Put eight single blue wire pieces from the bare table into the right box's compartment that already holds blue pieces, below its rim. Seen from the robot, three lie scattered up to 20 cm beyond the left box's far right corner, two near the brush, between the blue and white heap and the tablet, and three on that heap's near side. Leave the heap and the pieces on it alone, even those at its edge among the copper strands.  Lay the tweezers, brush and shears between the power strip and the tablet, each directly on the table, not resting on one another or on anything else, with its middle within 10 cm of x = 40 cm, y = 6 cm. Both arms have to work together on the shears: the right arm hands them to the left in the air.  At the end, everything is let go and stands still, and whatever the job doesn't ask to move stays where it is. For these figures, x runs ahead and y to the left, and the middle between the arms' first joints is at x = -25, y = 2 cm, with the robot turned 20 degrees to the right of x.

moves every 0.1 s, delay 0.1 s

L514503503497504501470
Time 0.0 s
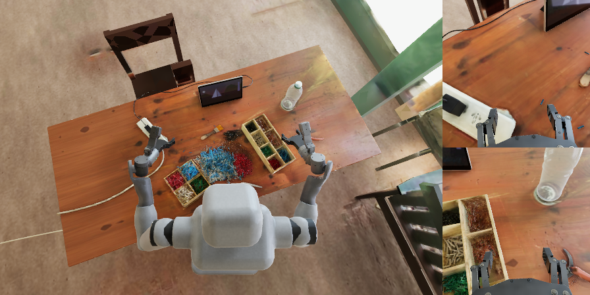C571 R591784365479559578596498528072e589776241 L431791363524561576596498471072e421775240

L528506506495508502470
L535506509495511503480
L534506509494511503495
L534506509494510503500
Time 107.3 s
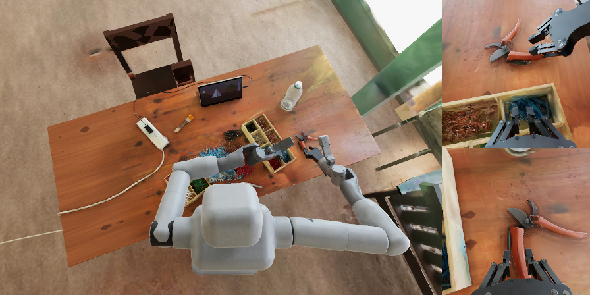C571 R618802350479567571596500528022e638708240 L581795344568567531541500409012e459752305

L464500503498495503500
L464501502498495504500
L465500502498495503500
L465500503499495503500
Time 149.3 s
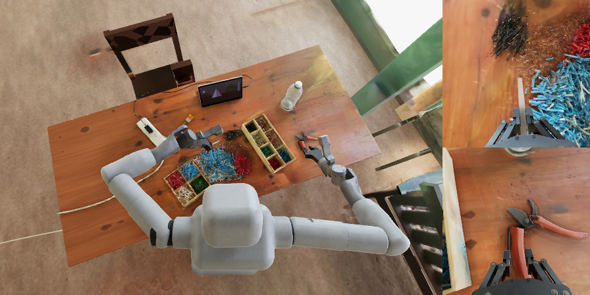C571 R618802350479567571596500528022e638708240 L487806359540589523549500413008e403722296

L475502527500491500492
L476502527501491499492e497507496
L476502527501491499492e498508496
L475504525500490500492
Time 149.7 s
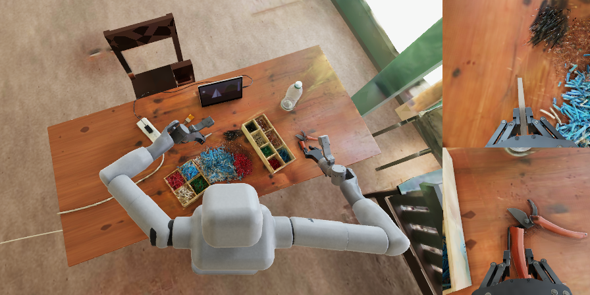C571 R618802350479567571596500528022e638708240 L477808369537588528559500420008e402723295

L475503526500490500492
L476502526500491500492
L478502525500492500492
L481502523500492500492
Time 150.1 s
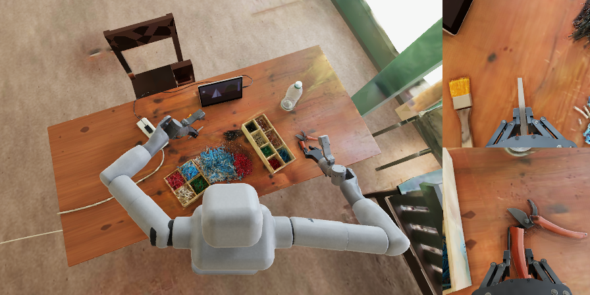C571 R618802350479567571596500528022e638708240 L467809377533589532569500427008e402724295

L486501517501494499492
L490503513501496499492
L491506510500496500492
L492506509500497500492
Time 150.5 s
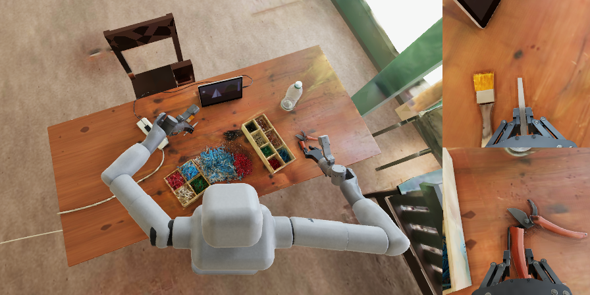C571 R618802350479567571596500528022e638708240 L461810384531589534574500433008e403725296

L494504508500498500492
L496505505
L499507502e501508499
L500508501e501509498
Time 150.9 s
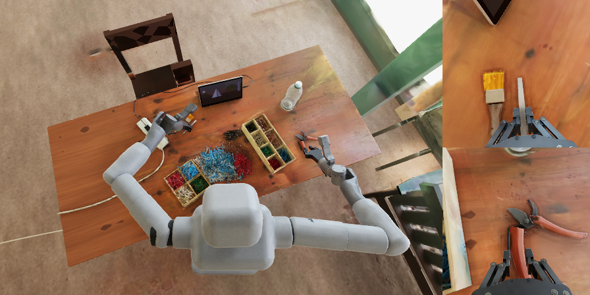C571 R618802350479567571596500528022e638708240 L458812386530589535576501435008e405726297

L501507501
L500506501501499499492
L500504501
L500502500
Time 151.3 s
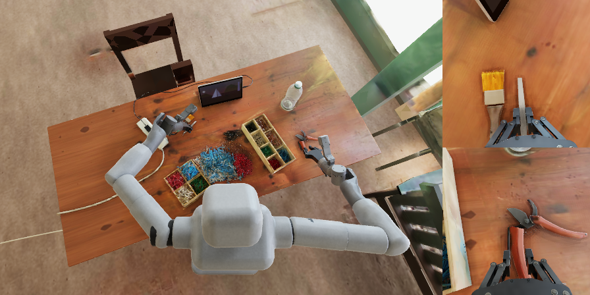C571 R618802350479567571596500528022e638708240 L458815386530589536576500435008e405728297

hold
hold
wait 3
R499511503500499500523 L500500500500500500514
R497522507500498500523 L500500500500500500511
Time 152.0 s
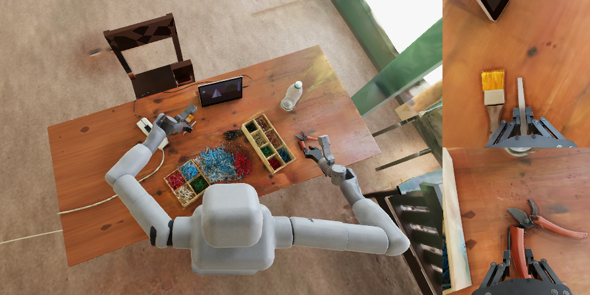C571 R617802351479566572596500528026e638708241 L458815386530588536576500436009e405728297

R498530503499498499514 L500500500500500500508
R500531499
R501520497 L500488500
R501508497 L500478500
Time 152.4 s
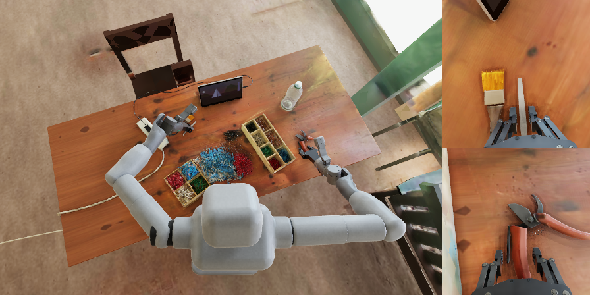C571 R616813352478567571595500530044e638709251 L458814386530589535576500436018e405728296

L500474503
L501485502
L501488501
L500488500
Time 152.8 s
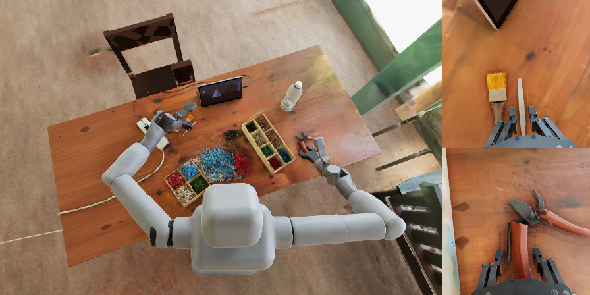C571 R617813352478567571595500530044e638709252 L459808386530588536577500436018e403726296

L500487501
L500489500
L500491501
L500491501
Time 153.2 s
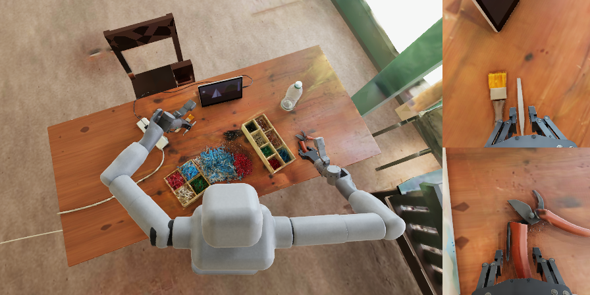C571 R617813352478567571595500530044e638709252 L458804386530588536577500436018e402724295

L501491500
L501491500
L501493501
L500496501
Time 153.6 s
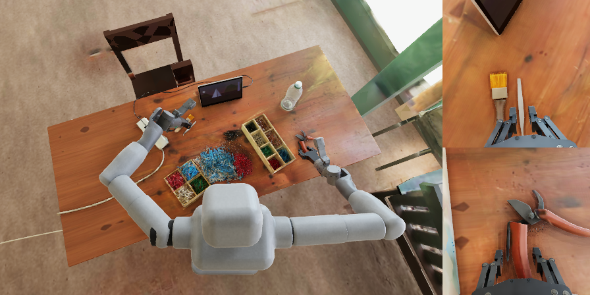C571 R617813352478567571595500530044e638709252 L458801386530588536577500436018e402723295

hold
hold
hold
R500500500500500500460
R500500500500500500460
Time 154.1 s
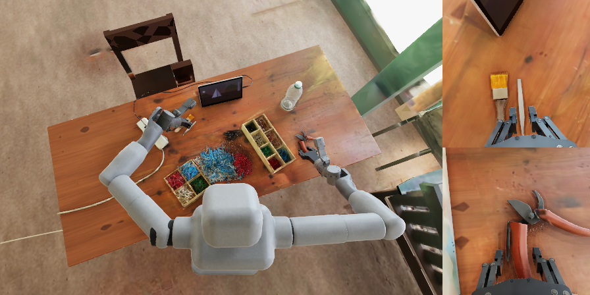C571 R617813352478567571595500530032e638709252 L458800387530588536576500436018e402723295

R500500500500500500468
R500500500500500500468
R500500500500500500468
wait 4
R493481501500498500490 L513490495501507499525
R486463503500495500490 L525480490503515497525
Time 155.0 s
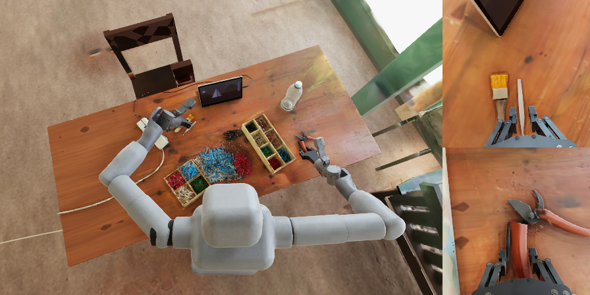C571 R616812351478569569595500531033e638708250 L460799386532588535574500433027e402722295

R478457510502493501490 L527477491504515496516
R474464513503492501490 L521482492503512496500
R473471510502491501490 L519484493503512497500
R474475509501491500490 L522482492503513497500
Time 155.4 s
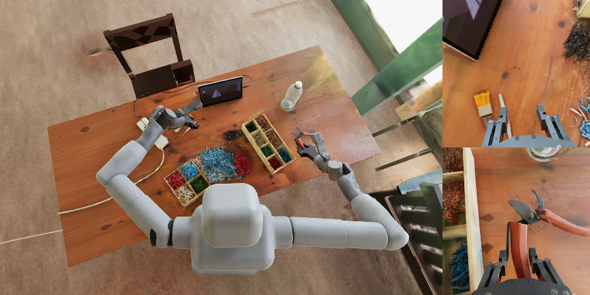C571 R607799353469568566591501542033e638708244 L470791382543584532559500419043e401718295

R474477509501491500490 L526478490503515495500
R482484507502494500490 L519485493502510497500
R478487508502492500490 L519489494502510497500
R470487508501489500490 L526488490502515496500
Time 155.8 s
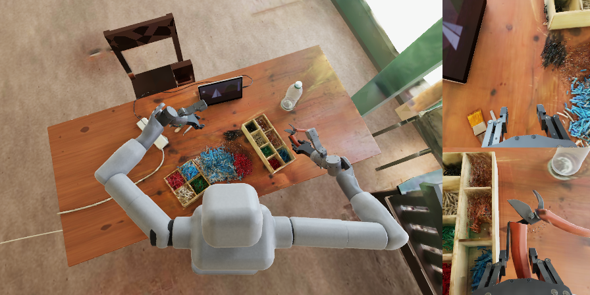C571 R598794354462568563586500551033e638708245 L479784379553581526544500410043e402716297

R463487511501487500490 L529490489502517495500
R463491511501487500490 L529494490502517494500
R463495510501487500490 L528499490501516494500
R464496510501488500490 L529500490500516495500
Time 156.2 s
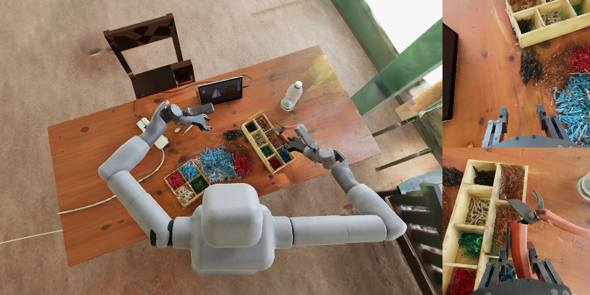C571 R585791357453568556577500564033e638707252 L490780375563576515522501403043e405716300

R463497510501487500490 L529502489500517495500e519512513
R463497509501487500490 L529502489500517494500e521513513
R464497509501487500490e495507525 L530502489499516493500
R463498509501487500490e494509525 L530502489499517494500
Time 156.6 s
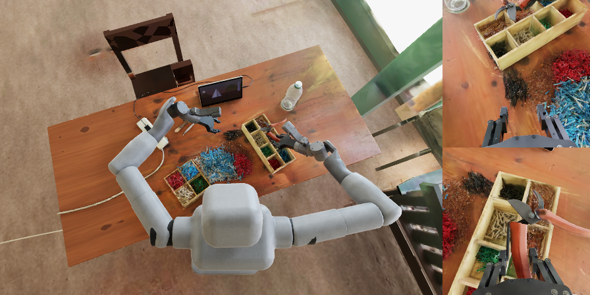C571 R570791359443568547564500577033e636707263 L502780371571570498497500400043e412719305

R463499508500488501490 L517502494500509497500
R463500507500487501490 L505503500
R464497510501487500490 L500502501
R464497509501487500490
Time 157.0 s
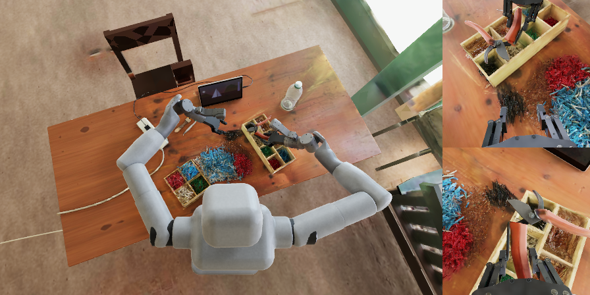C571 R555791361435567536549500587033e632709275 L508780369573567490486501401043e418720308

R463497509501487500490
R463497510501488500490
R463496510501488500490 Le502494502
R463496509501487501490e480510528 Le502493502
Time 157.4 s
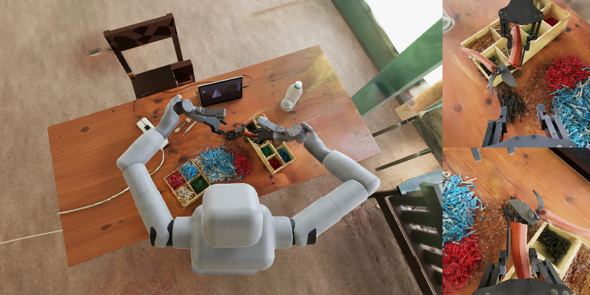C571 R541791364430568524532500595033e625711287 L508781369573567490486501401043e418720308

R466497509500488501490e480511525
R471498508500491501490
R477498506501492500490
R487497504501495500490 L501498500
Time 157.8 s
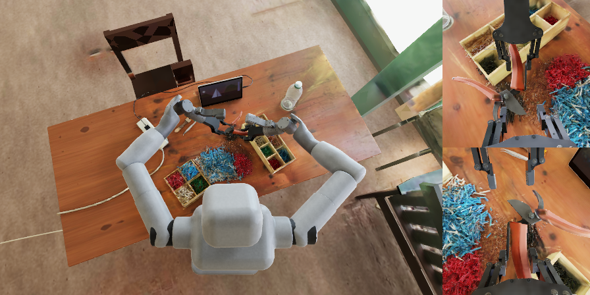C571 R527791366427567511516500599033e617714297 L508781369573568490486501401043e418718308

R489497504501497500490
R488497504501496500490
R486496503500496501490
R490496504500497501490 Le502494502
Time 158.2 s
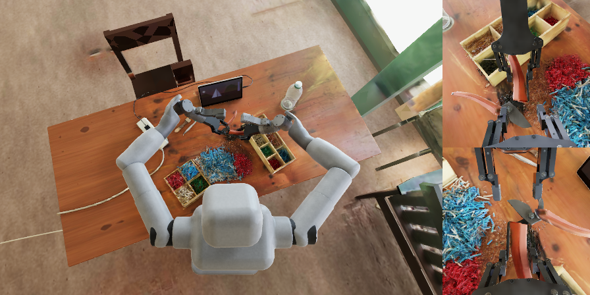C571 R523791366427568508511500599033e613714300 L508781369573567490486501401043e418718309

R492497503501497501490 Le502493502
R491498502501497500490
R491498502
R492497502500497500490
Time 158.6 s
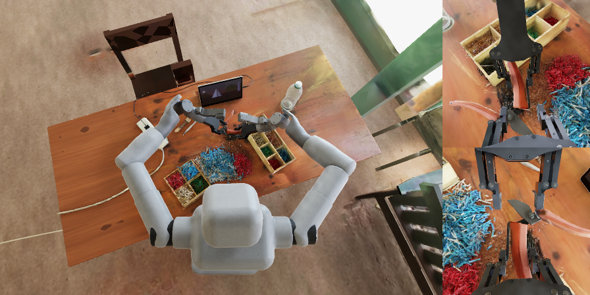C571 R520791367426568505507500600033e611715303 L508781369573567490486501401043e418716309

R494497502
R496496502
R498496502
R499496502
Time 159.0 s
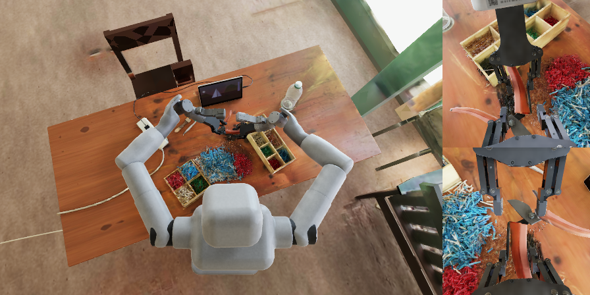C571 R519791367427568504506501600033e609715304 L508781369573567490486501401043e418717309

R499496501
R498496501
R498497501
R499497501
R498497501
R498497501
R499497501
R499497501
R498497501
R498497501
R499497501 L507508498
R499497501 L512514497499501500500
R498497501 L511516495
R498497501 L505511498
R499497501 L501510500
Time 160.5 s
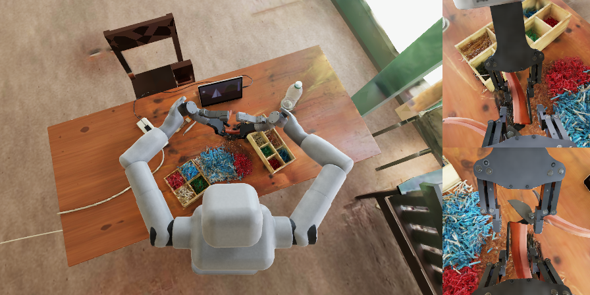C571 R519791367427568504506501600033e609715304 L512784368573567489485500401043e421718310

R499497501 L500511501
R498497501 L499511500
R498497501 L500510500
R499497501 L500510501
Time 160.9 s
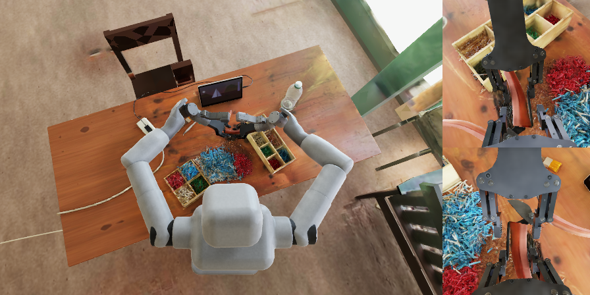C571 R519791367427568504506501600033e609715304 L513788367573567489485500401043e422720310

R499497501 L499510500
R498497501 L499509500
R498497501 L499507501
R499497501 L499504501
